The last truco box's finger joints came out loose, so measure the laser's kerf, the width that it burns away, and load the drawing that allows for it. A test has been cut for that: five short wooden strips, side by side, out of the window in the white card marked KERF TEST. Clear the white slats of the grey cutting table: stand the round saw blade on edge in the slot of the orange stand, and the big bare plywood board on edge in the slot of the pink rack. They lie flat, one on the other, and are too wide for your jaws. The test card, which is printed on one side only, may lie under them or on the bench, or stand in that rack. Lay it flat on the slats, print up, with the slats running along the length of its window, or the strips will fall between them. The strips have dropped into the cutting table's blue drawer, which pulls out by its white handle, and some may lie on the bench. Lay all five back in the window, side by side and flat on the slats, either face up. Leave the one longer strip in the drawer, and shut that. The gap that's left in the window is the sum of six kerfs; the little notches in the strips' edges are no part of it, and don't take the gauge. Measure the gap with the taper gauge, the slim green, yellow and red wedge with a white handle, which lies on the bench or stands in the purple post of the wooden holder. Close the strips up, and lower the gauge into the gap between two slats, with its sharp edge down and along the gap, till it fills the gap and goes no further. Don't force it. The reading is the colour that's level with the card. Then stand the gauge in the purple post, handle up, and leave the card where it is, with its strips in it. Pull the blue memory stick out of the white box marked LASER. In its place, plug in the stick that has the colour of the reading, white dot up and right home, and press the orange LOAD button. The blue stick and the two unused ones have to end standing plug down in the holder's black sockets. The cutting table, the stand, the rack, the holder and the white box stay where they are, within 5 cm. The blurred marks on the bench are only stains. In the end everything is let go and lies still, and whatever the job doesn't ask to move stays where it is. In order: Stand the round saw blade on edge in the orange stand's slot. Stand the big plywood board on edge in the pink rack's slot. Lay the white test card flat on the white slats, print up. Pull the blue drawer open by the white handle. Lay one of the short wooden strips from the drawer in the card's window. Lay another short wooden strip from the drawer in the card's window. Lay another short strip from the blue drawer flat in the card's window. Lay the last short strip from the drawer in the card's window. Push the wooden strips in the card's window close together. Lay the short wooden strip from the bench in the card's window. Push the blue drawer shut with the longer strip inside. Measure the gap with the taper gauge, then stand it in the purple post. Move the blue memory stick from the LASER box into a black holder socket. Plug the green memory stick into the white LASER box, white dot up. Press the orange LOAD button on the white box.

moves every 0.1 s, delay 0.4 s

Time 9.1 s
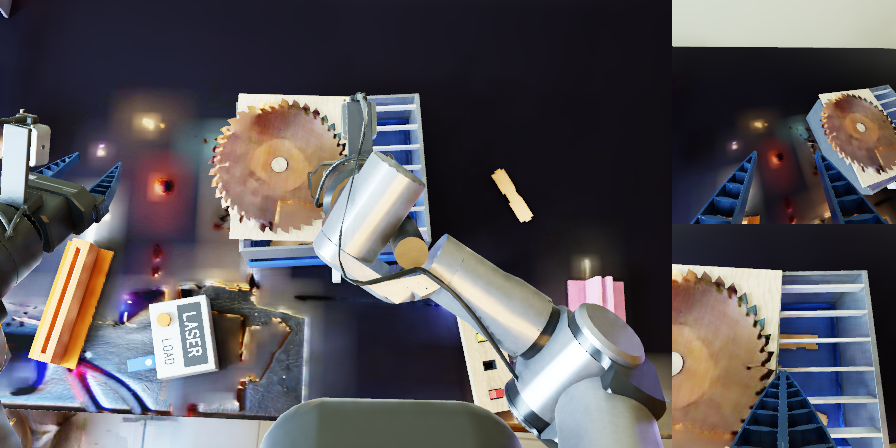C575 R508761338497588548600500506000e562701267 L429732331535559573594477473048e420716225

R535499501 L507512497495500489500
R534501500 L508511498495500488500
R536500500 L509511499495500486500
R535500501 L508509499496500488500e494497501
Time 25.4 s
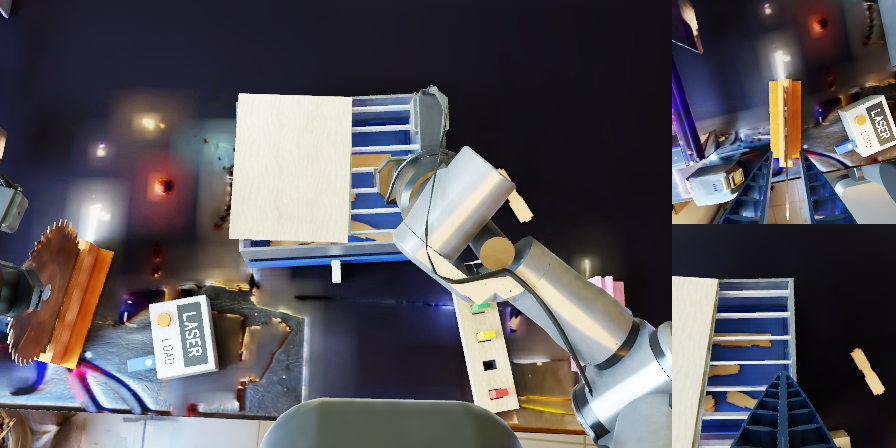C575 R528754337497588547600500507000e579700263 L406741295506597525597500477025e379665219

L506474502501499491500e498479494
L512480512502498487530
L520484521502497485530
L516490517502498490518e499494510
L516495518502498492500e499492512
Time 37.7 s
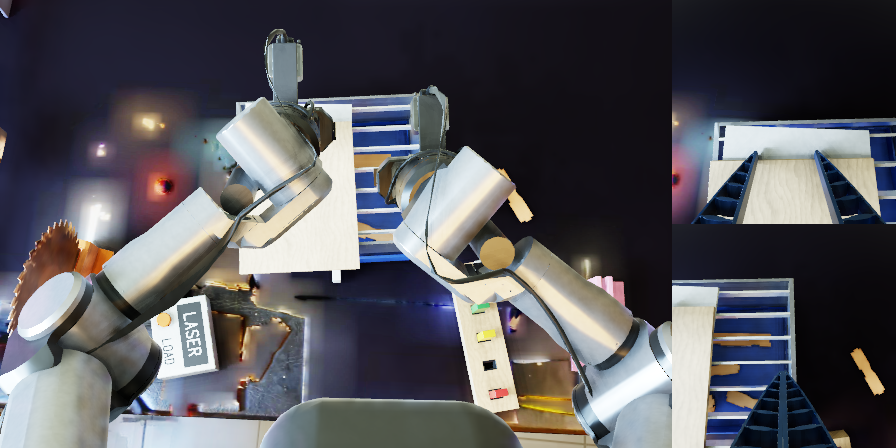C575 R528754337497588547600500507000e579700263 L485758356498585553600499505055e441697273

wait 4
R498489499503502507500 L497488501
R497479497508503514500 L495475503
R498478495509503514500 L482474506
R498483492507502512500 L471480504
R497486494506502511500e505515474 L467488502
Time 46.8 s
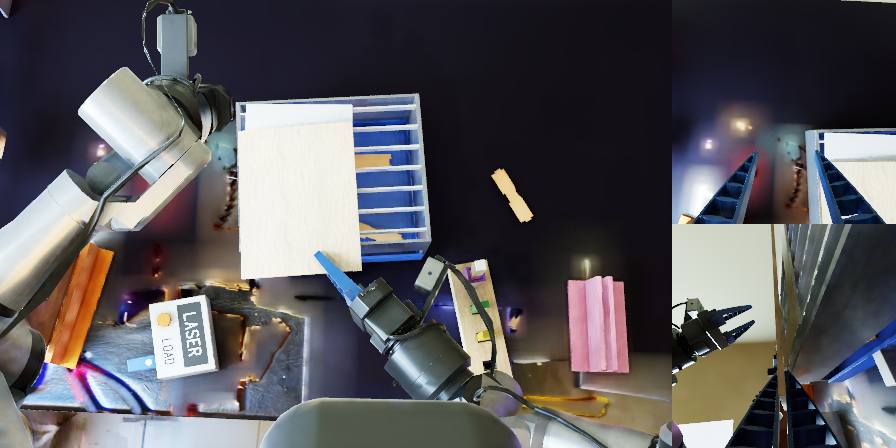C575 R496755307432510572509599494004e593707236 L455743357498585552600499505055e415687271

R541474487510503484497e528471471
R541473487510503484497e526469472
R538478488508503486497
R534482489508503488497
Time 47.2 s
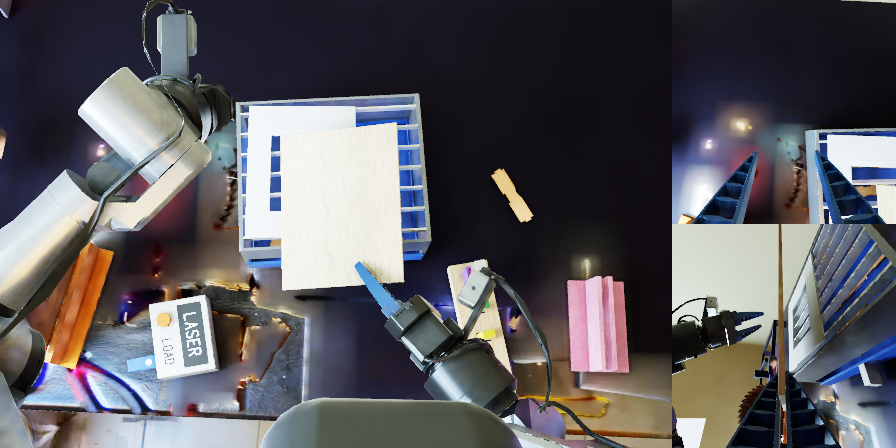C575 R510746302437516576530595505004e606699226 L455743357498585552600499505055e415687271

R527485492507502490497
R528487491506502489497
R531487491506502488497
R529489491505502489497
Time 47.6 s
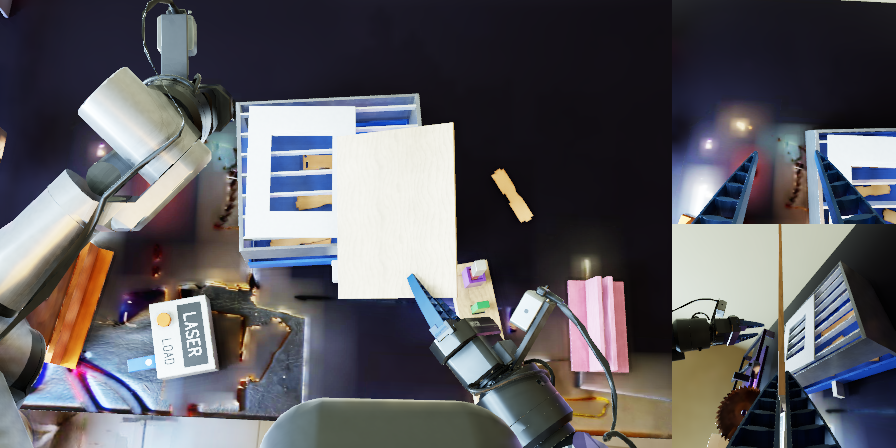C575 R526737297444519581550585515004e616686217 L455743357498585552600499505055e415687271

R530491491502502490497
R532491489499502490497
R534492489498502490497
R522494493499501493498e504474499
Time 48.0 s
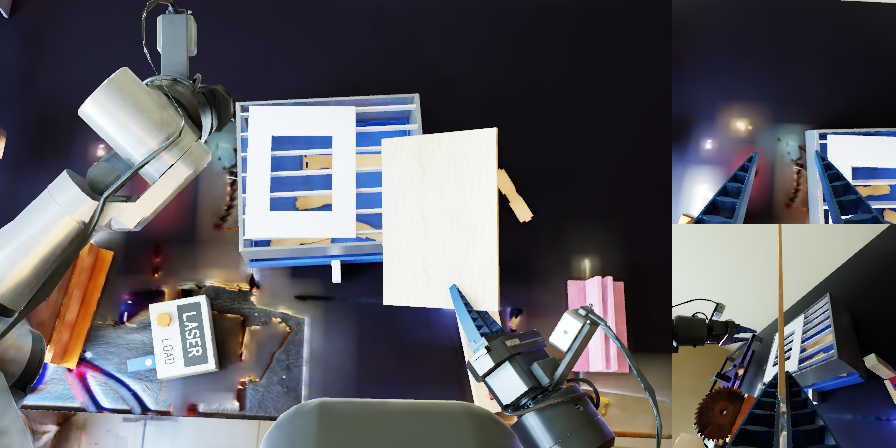C575 R538732293450521584564574520004e621675214 L455743357498585552600499505055e415687271

R523496493499502493497e502475499
R529496490499502491497
R534497489499502490497
R521498493499501493497
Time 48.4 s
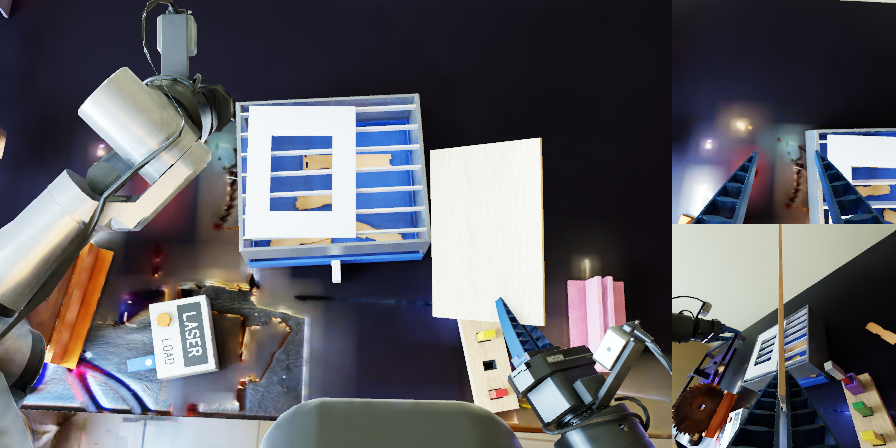C575 R550729289455528585574565517004e625660215 L455743357498585552600499505055e415687271

R522499492499501493497
R529497490499502491497
R535499488498502490497
R521500491498501494497
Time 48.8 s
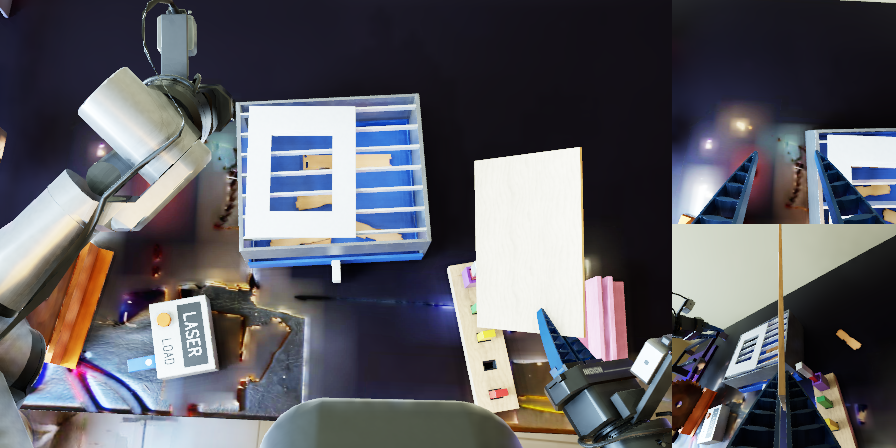C575 R562729285462535586582556514004e625649216 L455743357498585552600499505055e415687271

R522500492499501493497
R529499491499502490497
R535500488498503488497
R522500492498502493497
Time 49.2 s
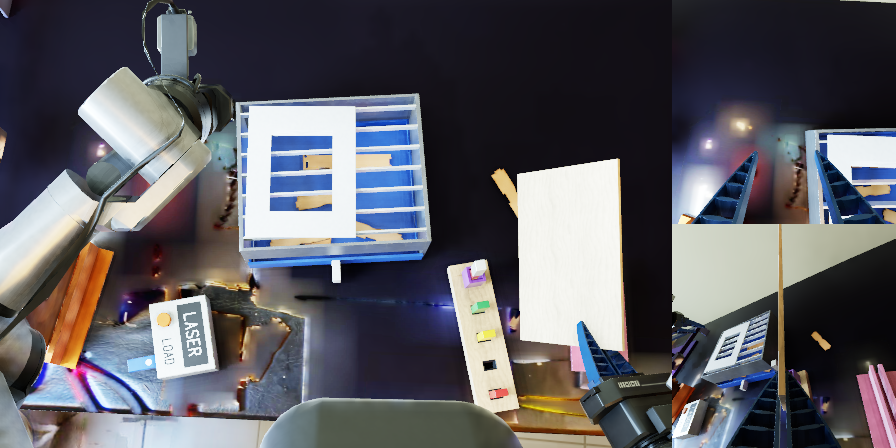C575 R573728281468540586588547510004e624639220 L455743357498585552600499505055e415687271

R522502492498502491497
R529503491498503487497
R526503491498503489497
R519513493495501488498
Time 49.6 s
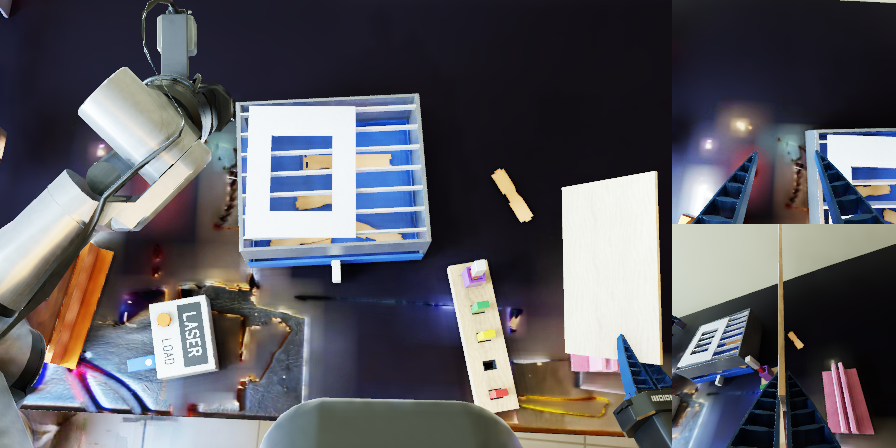C575 R584728278477546586593536506004e623633224 L455743357498585552600499505055e415687271

R517522494492501486497
R509515498495501491497
R497512503497500494497
R492515504497500494497
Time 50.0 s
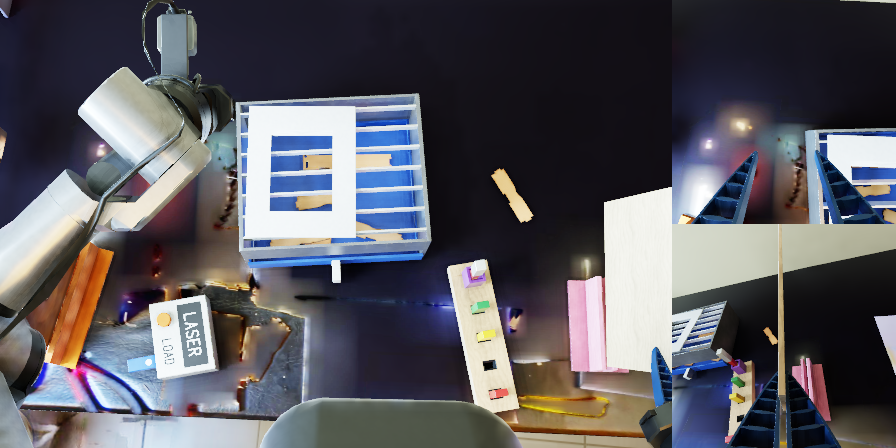C575 R595731274488552584598520502004e622631225 L455743357498585552600499505055e415687271

R490513505498500495497
R492510505498500496497
R493508504498500498497
R494504504
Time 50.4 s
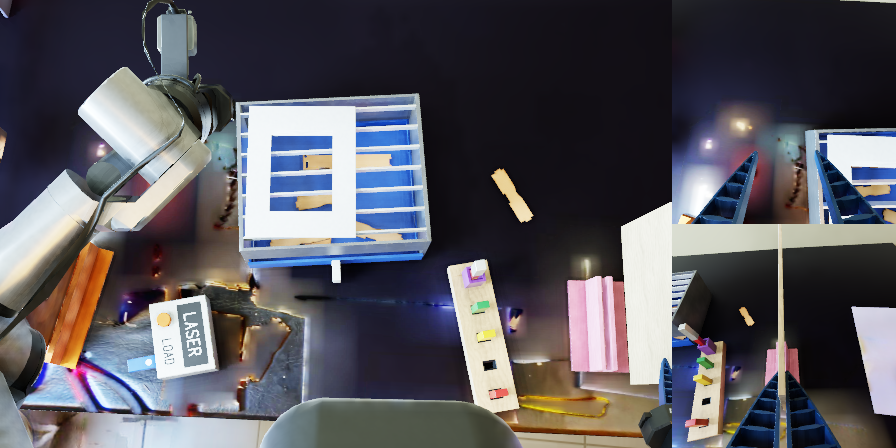C575 R599738272498561579600505499004e623633224 L455743357498585552600499505055e415687271

R496504504
R497504503
R498505502
R497505503
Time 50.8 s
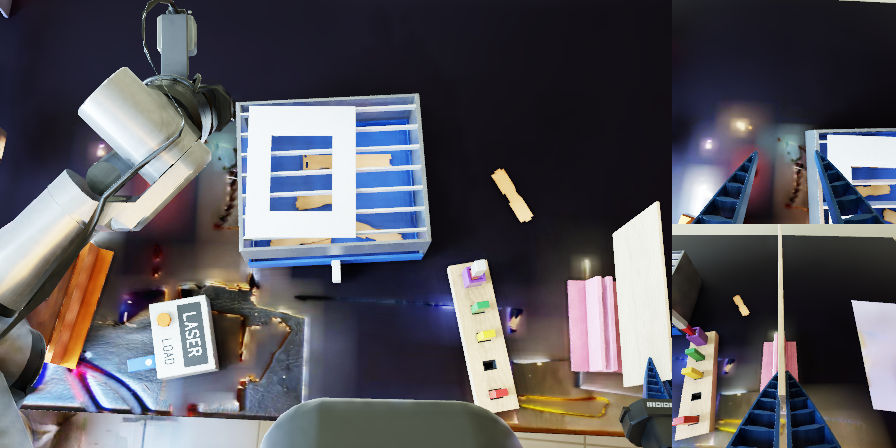C575 R597743273502564577600499499004e624638221 L455743357498585552600499505055e415687271

R498505503
R498503503
R498500502
R498498503
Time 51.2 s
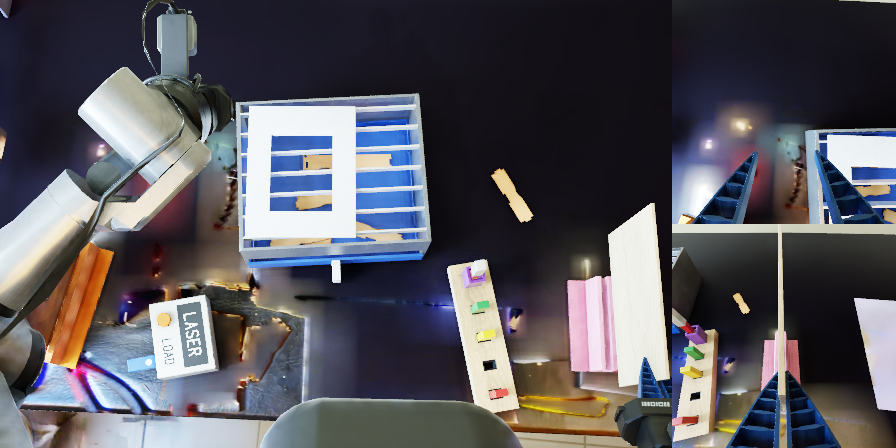C575 R597746273501564576600499499004e625640220 L455743357498585552600499505055e415687271

R498498503
R498498503
R498498502
R498498502
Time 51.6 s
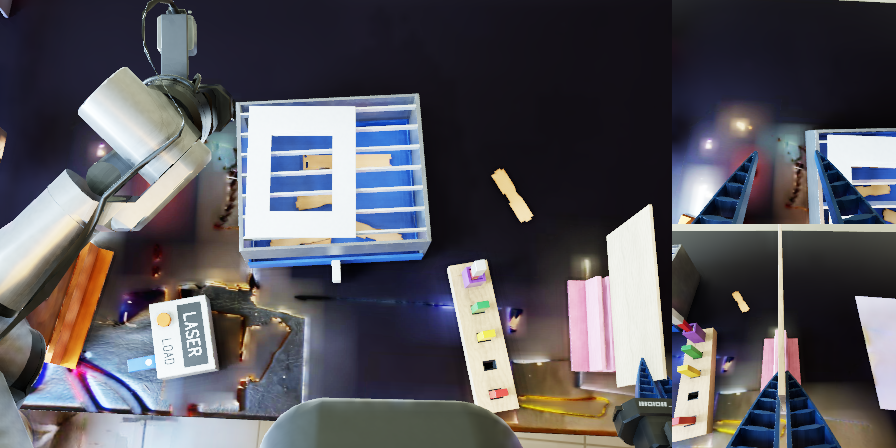C575 R597747273501564577600499499004e625642218 L455743357498585552600499505055e415687271

R498498502
R498498502
R498499502
R499499502
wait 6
R498501500
R497503500
R497504500
R498505500
R499506500
R500507500
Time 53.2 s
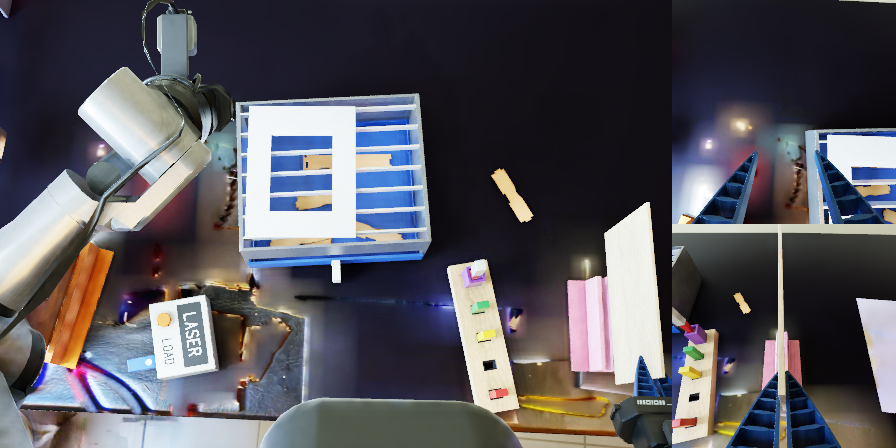C575 R596747274501564577600499499004e625643218 L455743357498585552600499505055e415687271

R500505500
R500505500
R500506500
R500505500
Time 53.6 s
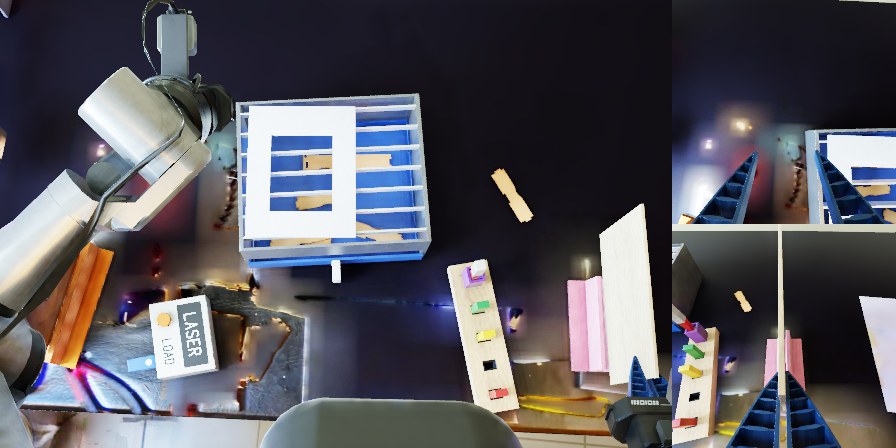C575 R595749274501564577600499499004e625645217 L455743357498585552600499505055e415687271

R500505500
R500506500
R500507500
R500504500
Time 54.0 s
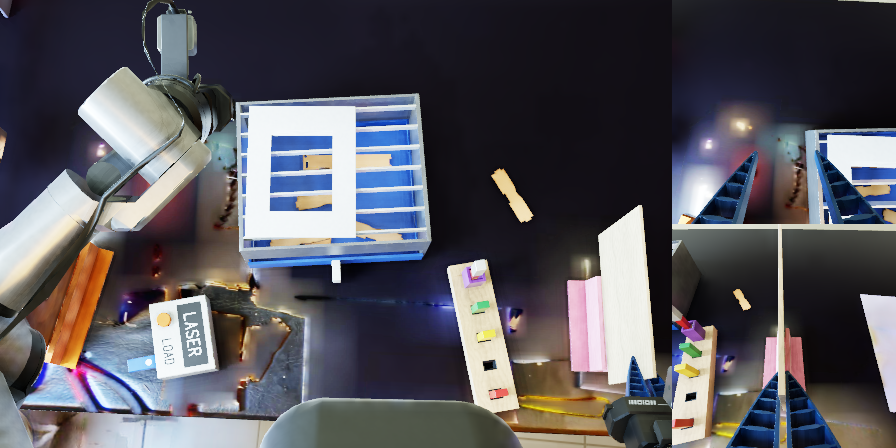C575 R595751274501564577600499499004e625648216 L455743357498585552600499505055e415687271

R500504500
R500506500
R500507499
R500504499
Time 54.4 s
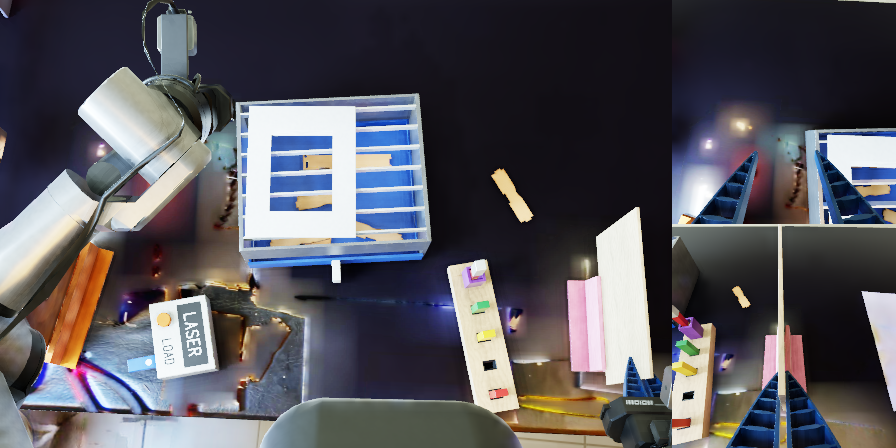C575 R595753274501564577600499499004e625650214 L455743357498585552600499505055e415687271

R500504499
R500506500
R500507499
R500505499
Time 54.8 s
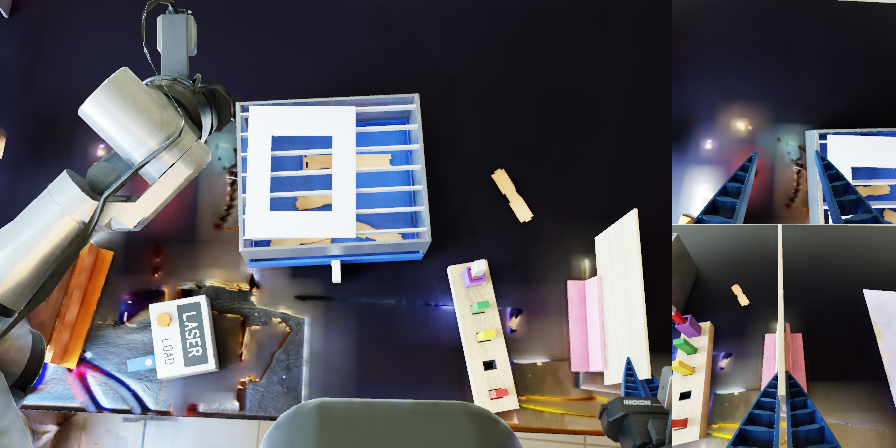C575 R595755274501564577600499499004e625652213 L455743357498585552600499505055e415687271

R499505499
R499506499
R500506498
R500505498
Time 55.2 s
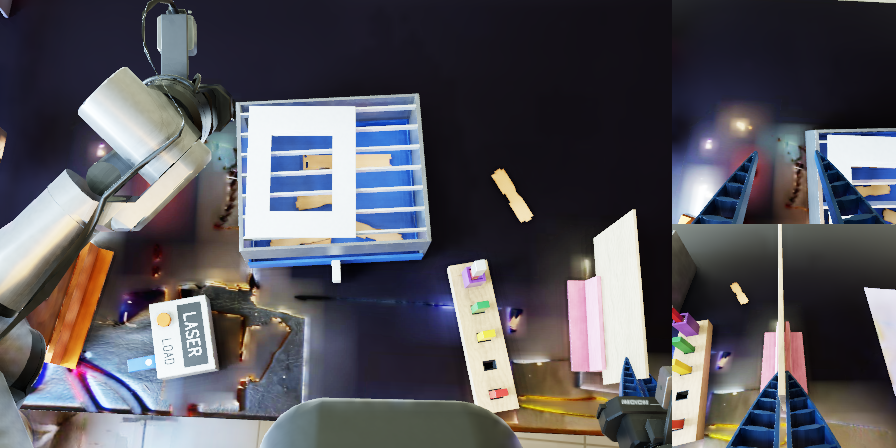C575 R595757274501564577600499499004e625654213 L455743357498585552600499505055e415687271

R500505499
R500505499
R500506498
R500500500
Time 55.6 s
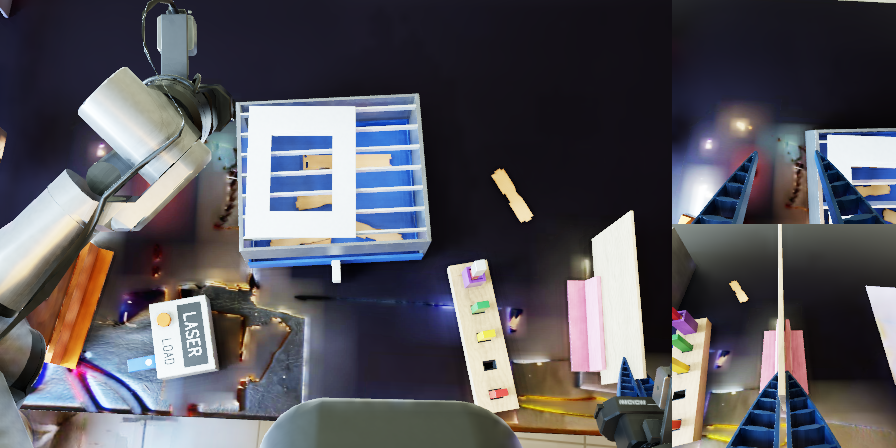C575 R595759274501564577600499499004e625655212 L455743357498585552600499505055e415687271

R500500500500500500497
hold
hold
R500501498
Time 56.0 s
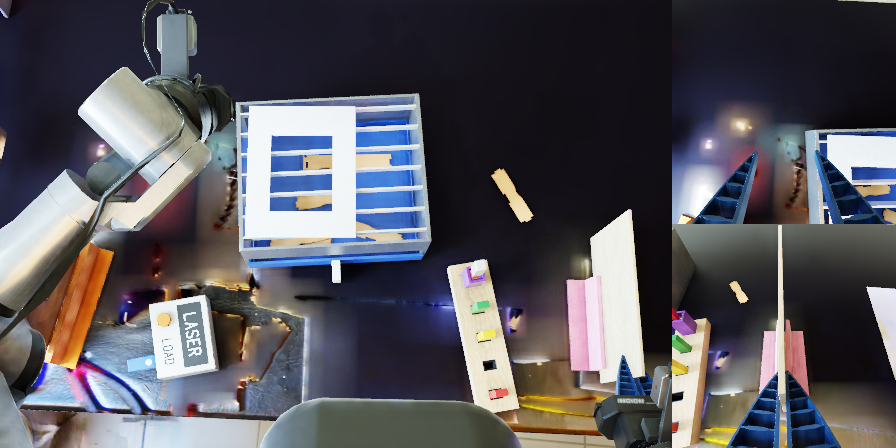C575 R595759275501563578600499499004e625657211 L455743357498585552600499505055e415687271

R500501498500500500523
R500501499500500500523
R501501498499501500517
R501501498
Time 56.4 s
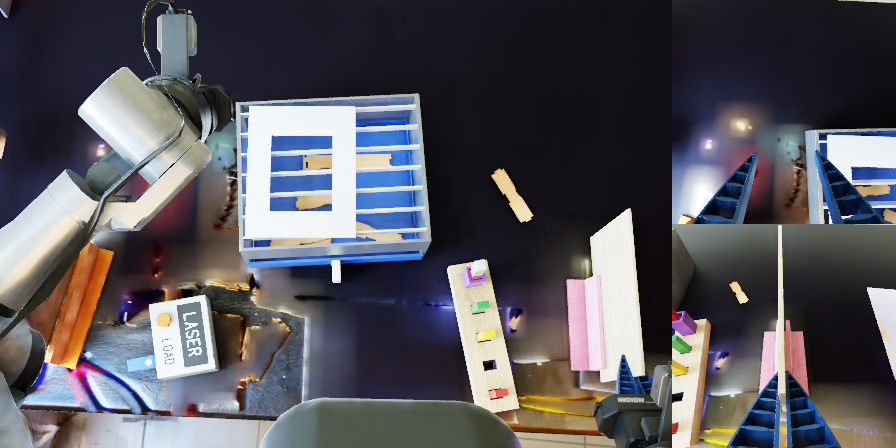C575 R595759275501563578600499500004e625657211 L455743357498585552600499505055e415687271

hold
hold
hold
hold
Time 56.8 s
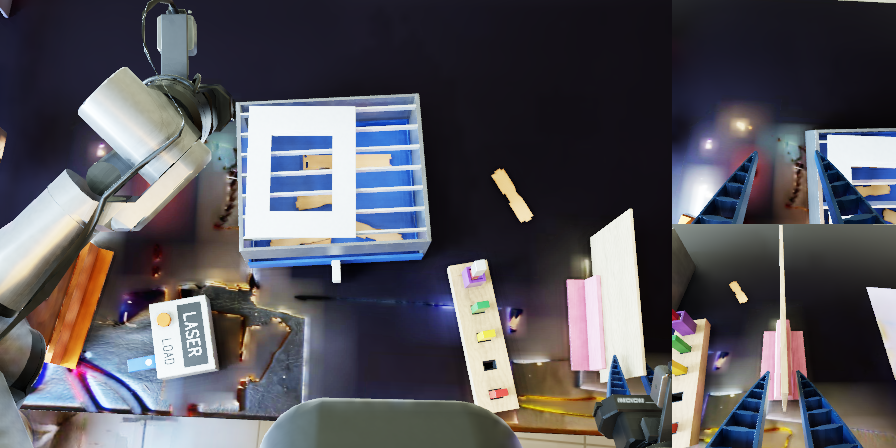C575 R595759275501563578600499499025e625657211 L455743357498585552600499505055e415687271

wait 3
L509507490499500500500
L518513480497501500500
L523517474496502500500
L522516474496502500500
L523517474495502500500
L521516476496502500500
